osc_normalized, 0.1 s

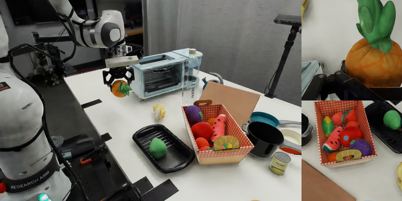R 389 283 131, -3 0 -100, -97 24 3, 81. Camera 95 -462 512, 46 74 -50, 83 -55 -4

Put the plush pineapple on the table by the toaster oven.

[0.000, 0.001, -0.056, -0.007, 0.004, 0.004, 0.06]
